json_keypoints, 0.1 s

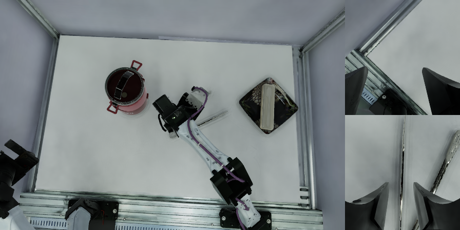R 424 -64 74, 57 -46 -68, -61 -79 2, 41. L 171 487 256, 45 45 -77, 72 -70 1, 89. Camera 197 -1 1009, 21 1 -98, 6 -100 0
{"right": {"points": [355.6, -9.5, 155.4, 442.6, -40.2, 72.8, 405.7, -88.5, 74.3]}, "left": {"points": [117.1, 433.5, 349.4, 209.7, 449.2, 257.0, 131.7, 525.1, 255.9]}}

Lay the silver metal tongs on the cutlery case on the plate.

{"right": {"points": [355.5, -8.1, 137.1, 442.9, -40.1, 55.5, 405.9, -87.8, 56.9]}, "left": {"points": [117.0, 433.5, 349.2, 210.2, 448.7, 257.0, 131.4, 525.5, 255.7]}}
